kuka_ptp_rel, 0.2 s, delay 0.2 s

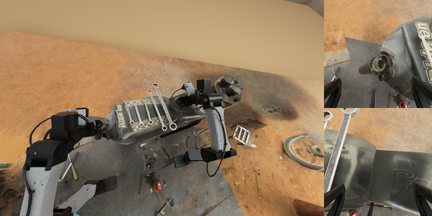R joints -6 88 107 -74 -14 -18, 363 -308 77, 57 18 -80, 29 -96 -1, 97. L joints -16 77 96 -72 -7 -9, 307 242 74, 60 -5 -80, -8 -100 0, 97. Camera 58 -3 643, 41 -23 -88, -26 -96 13

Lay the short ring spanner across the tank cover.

END
